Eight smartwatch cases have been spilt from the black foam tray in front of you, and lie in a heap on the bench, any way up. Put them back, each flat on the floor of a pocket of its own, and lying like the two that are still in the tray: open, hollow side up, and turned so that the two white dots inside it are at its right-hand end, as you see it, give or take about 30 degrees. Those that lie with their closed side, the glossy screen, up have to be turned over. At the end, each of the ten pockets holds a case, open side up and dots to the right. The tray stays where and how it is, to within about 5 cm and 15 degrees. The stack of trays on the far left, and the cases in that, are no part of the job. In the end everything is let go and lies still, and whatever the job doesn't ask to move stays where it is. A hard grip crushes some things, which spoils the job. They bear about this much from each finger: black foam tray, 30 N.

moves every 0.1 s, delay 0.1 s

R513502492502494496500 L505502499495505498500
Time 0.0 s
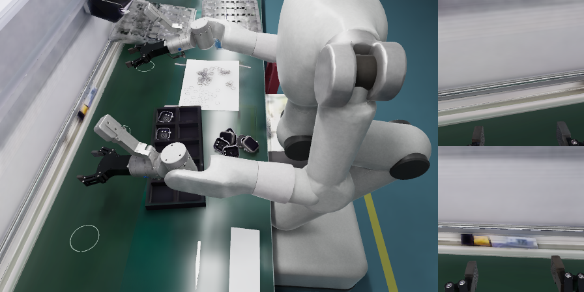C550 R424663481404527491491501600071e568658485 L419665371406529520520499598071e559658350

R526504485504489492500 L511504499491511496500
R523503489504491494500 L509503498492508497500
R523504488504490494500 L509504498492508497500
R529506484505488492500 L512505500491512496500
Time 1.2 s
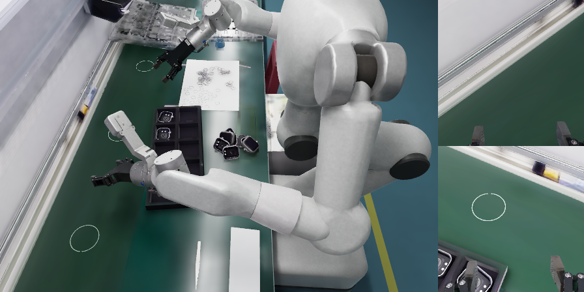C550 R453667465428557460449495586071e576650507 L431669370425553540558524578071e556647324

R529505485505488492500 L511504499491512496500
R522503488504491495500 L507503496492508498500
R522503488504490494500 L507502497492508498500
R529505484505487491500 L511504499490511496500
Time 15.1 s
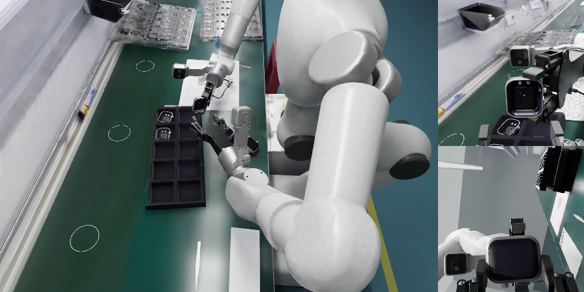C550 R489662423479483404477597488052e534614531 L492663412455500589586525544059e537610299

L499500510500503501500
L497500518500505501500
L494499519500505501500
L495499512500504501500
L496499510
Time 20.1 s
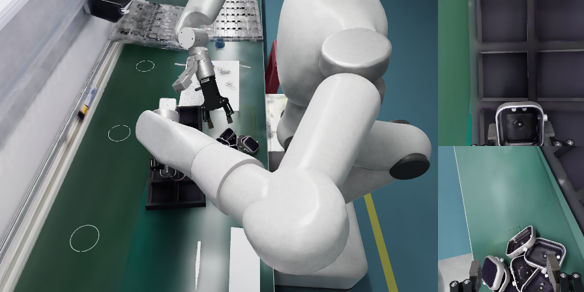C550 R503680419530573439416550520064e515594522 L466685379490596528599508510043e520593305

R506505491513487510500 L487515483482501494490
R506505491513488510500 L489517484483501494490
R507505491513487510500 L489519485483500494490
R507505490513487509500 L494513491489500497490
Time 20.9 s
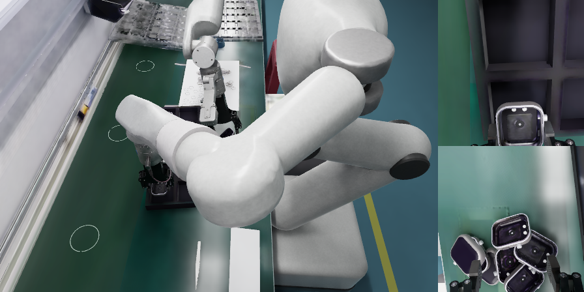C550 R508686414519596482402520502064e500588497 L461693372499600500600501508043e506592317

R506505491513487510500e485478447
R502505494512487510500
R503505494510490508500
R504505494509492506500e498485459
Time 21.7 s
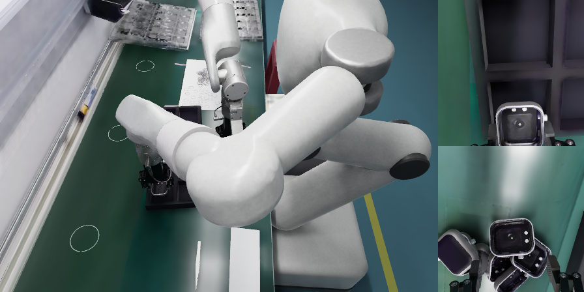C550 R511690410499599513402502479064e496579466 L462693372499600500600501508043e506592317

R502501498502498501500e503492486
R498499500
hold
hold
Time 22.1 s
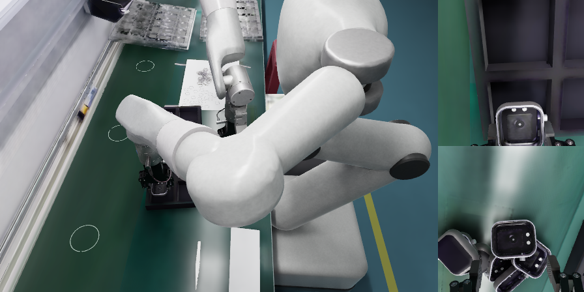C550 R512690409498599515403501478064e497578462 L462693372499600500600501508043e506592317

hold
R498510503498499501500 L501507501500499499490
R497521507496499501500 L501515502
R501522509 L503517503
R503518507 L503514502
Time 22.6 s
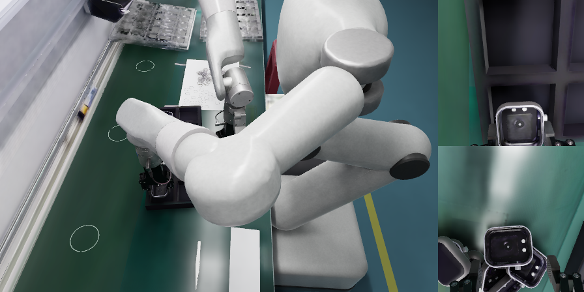C550 R510696411496599511403499476064e496580463 L462697372500600499600500509043e506594318

R501514502 L501509502
R501511501 L501506501
R502506500500500500474 L501503502501500500514
R502502500500500500474 L501502501501500500505
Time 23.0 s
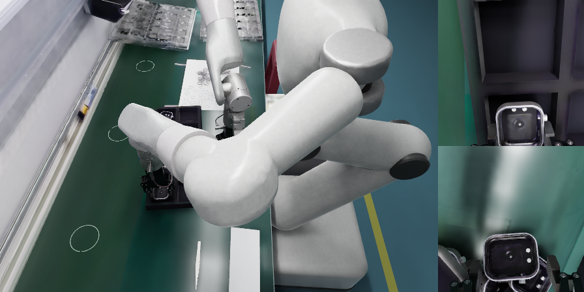C550 R510700412496599511403499477056e496583463 L462699372500600499600500509045e505596319

R502500500500500500482
R502501500500500500486
R501501500500499500486
R501501500500499500486
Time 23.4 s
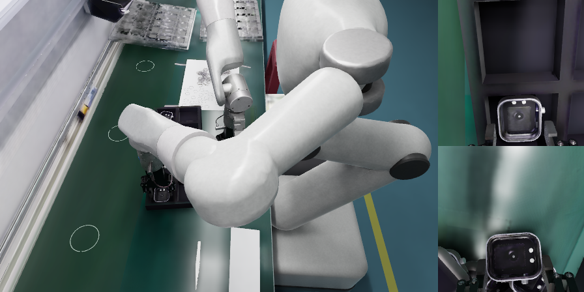C550 R510700412496599511403499477052e496583463 L462699372500600500600500509048e506596319

hold
R501490501 L501492501
R501479502499501500490 L500484501
R496471510497506502490 L498482500
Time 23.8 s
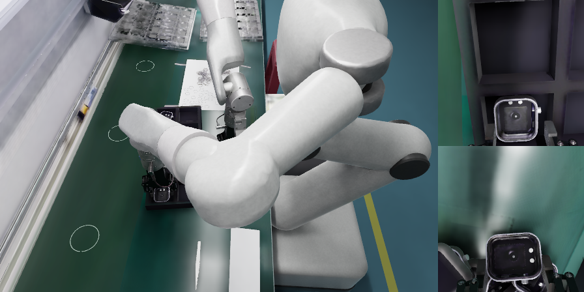C550 R511697412497599511403499477052e496581466 L462697372500600500600500508048e506595318

R492471519495510504490 L498484499
R494480517497508503490 L499490499
R494479516497507502490e504475522 L498495500
R495476515496507502490e507470522
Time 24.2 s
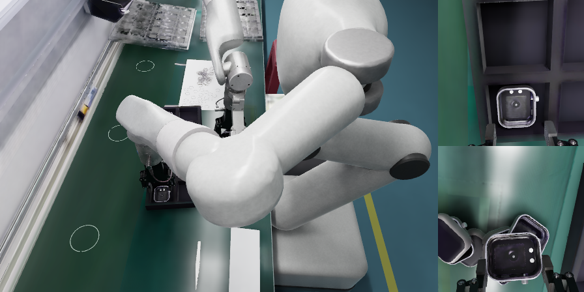C550 R510689418494600507401495487052e496575474 L462693372500600500600500508048e506592317

R491475518497507504490
R494485511498505503490
R496488508498504502490
R498488508498504501490e507482510
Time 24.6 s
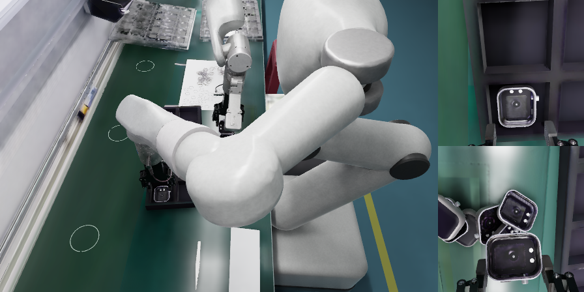C550 R508682423492600504400492495052e498567481 L462693372500600500600500508048e506592317

R497487508498504501490e508480509
R496489508499503502490
R497491506499503501490 Le498494502
R498493505499502501490 Le498494502
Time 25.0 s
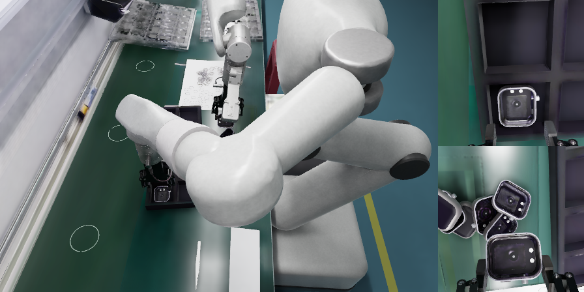C550 R507677426490599502400490501052e501561485 L462693373500600500600500509048e506592317

R498493505499502501490 L498499499
R499493505499502501490e506488504
R498493504498502501490e506486503
R499495504
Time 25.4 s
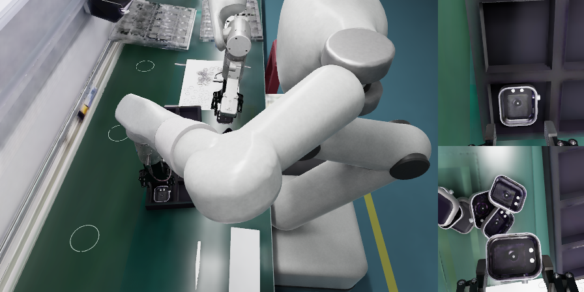C550 R506675427489599500401489504052e502558487 L462693372500600500600500508048e506591318

R499498502
hold
hold
hold
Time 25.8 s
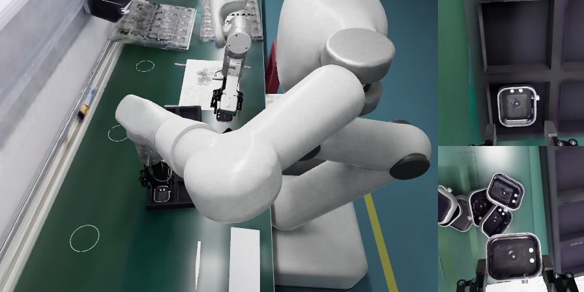C550 R506674428489599500401489504052e503557489 L462693372500600500600500509048e506591318

R495502505497508502490
R489505510494515504490
R488507514493517505490
R489507514493517505490
R490507513493517505490e504521532
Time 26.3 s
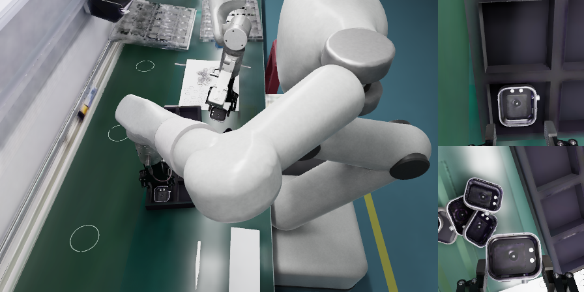C550 R500676431480598494405483527052e504560496 L462693372500600500600500509048e506591318

R489507513492517505490e505526535
R492509512491517503490
R490508513492517504490
R491507512494515504490 L514496505503505499519
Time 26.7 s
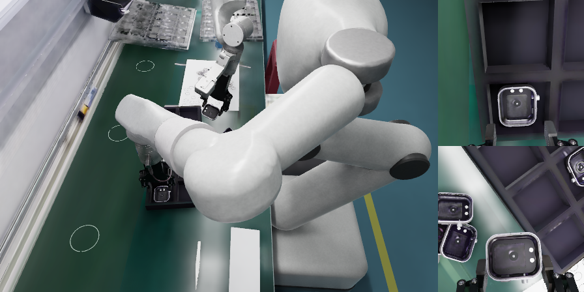C550 R495679436470595488416480551052e507568507 L462693372500600500600500509048e506590317

R493507511494513503490e509527526 L527491510506510497519
R494506509495511503490e510529526 L532489511507511497513
R496507509494513502490 L530490514507511498500
R494506508494513503490 L531492517508512497500
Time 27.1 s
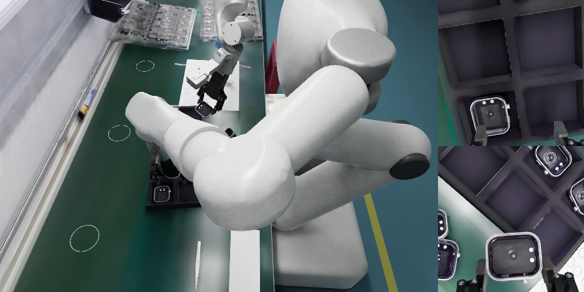C550 R491681440463592487428480566052e510576515 L473689378504599509600497494066e510589313

R494505508495511503490 L527494515507510497500
R495506509495511503490e511522517 L525496517507510498500
R493506510494512503490e513525518 L526498522508512497500
R496507508495512502490 L524500520506511497500
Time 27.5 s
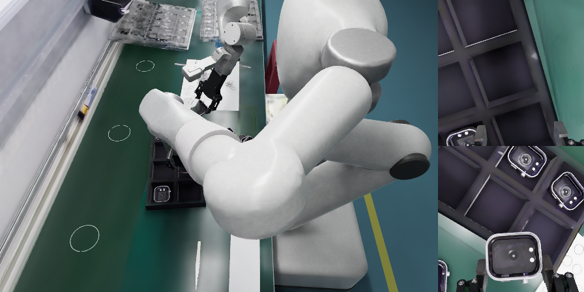C550 R487683443456589486441483579052e513582520 L483687386510598520597495477066e511589311

R494506508495512502490 L522503522506510497500
R492506508494512503490 L523505528507511497500
R491505509495511503490 L520505526507510497500
R493507509496511503490e509519508 L518506528507511497500
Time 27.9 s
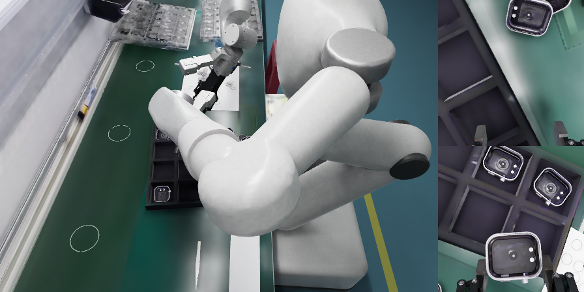C550 R484684446450585487455487588052e516588524 L491688396517595527593494463066e509591314

R492509509495513504490e509521507 L517508530507511498500
R496510508495512502490 L515508527506510498500
R497509507496509502490 L514507523505508498500
R496507505496508503490 L512506521504507498500
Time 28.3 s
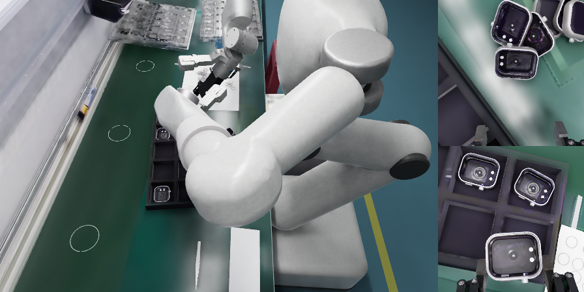C550 R481687449443582489469491595052e518594526 L497691407523592532586496450066e505594319

R497508505497508502490 L511505518504507498500
R498507505498506501490 L508504514503505498500e497512507
R498505502498505501490 L506504511502504499500e498512505
R499503501498504501490 L506503509502503499500
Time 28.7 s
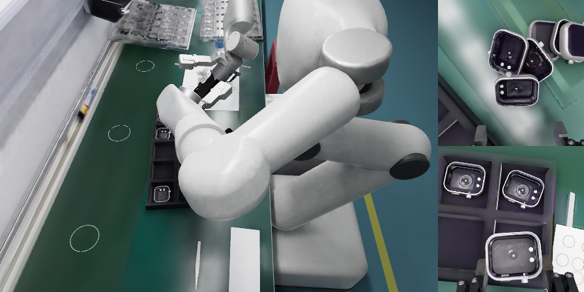C550 R479689450441580492479494598052e519597526 L500692413527590534582497443066e503598322

R498504502498504501490 L504502505
R497505503498506502490 L502501501
R496506504497507502490
R497507502497506502490
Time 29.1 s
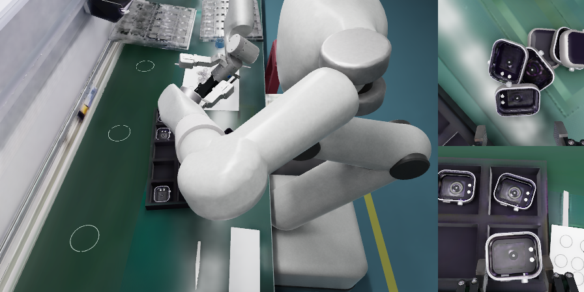C550 R478691451438578494486497599052e519599525 L501693414528589535581497442066e503599323

R497507503497506502490
R499505501498504501490
R500502500
hold
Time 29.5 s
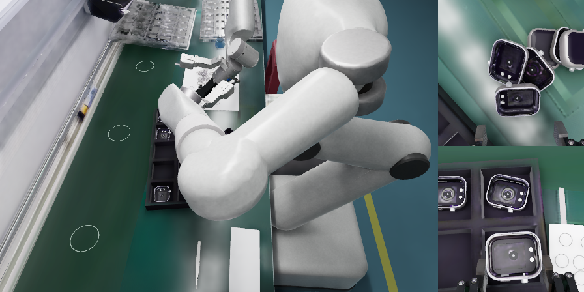C550 R478693452436577495492500600052e519602525 L501693414528589535581497442066e503600323

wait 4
R499506499 L503510505506499497500
R499512498 L506520509511498493500
R500513498 L508524507508498494500
R502511499 L507522508504499497500
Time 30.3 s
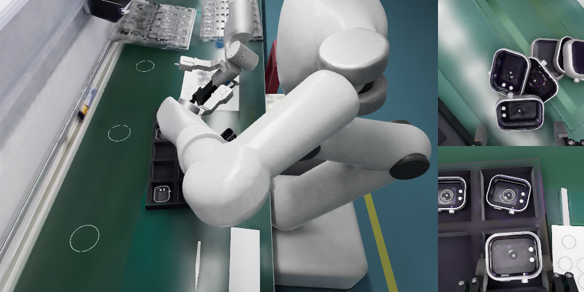C550 R477696452436577495492500600052e519604524 L503698417533583545582498443066e504604323

R502508500 L507515508
R502506500 L505512505
R501504500500500499514 L502506502500500500472
R501502500500500499508 L501503501500500500472
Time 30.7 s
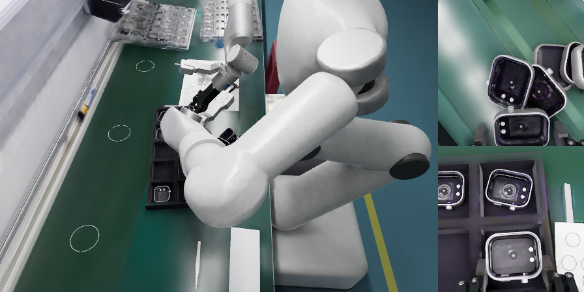C550 R477698452436577495492500600054e518605523 L505703419534582546582498443058e504608325

R501501500500500500506 L500501500500500500481
L500501500500500500487
L500500500500500500487
L500500500500500500487
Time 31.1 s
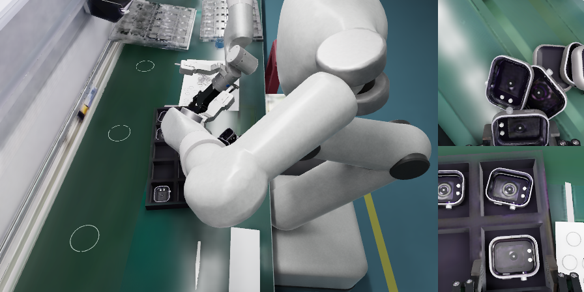C550 R477698452436577495492500600060e518605523 L505703419534582546582498443052e504608324

R500493500 L499491498
R500484500 L497481497
R498483500 L494475496499502502490
R498488501 L493476497498504503490
R499492501 L494479497499504504490
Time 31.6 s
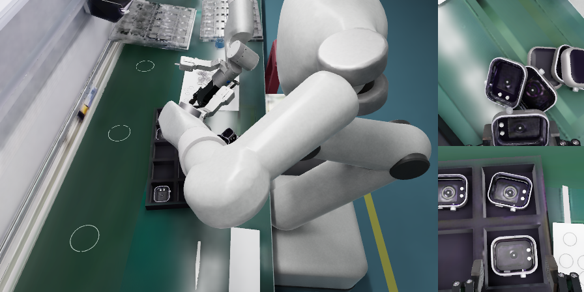C550 R477694452436577495492500600060e519603524 L504695417534583543580498440052e505604323

R499494500 L495485498499503503490e501495496
R498496500 L496488498499503503490
R499498500 L496490499499503502490
R499498500 L496491498499503502490
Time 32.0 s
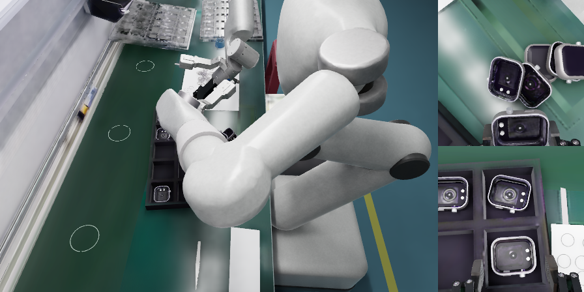C550 R477693452436577495492500600060e519602525 L503691416533585541578500437052e504602322

R499498500 L495491499499503503490
L497491499499503503490
Re497495498 L497491498499503503490
Re496495498 L496492498499503502490
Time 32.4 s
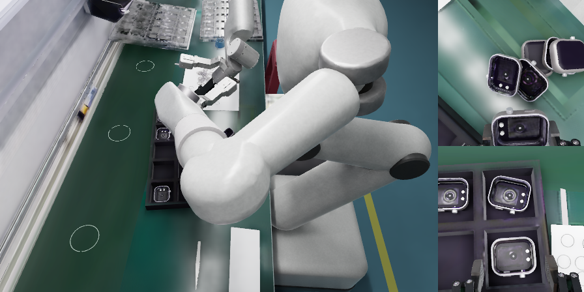C550 R477692452436577496493500600060e519602525 L502688415532587538574501433052e504599322

L497495499
L497497501
L498498501
L498498501
